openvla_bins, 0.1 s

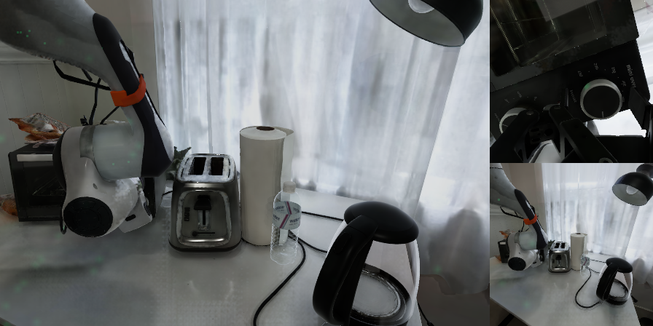R -281 25 765, -14 -17 98, 38 -92 -10, 61. Camera 440, 4 -94 -33

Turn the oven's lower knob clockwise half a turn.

128 128 128 128 128 128 180
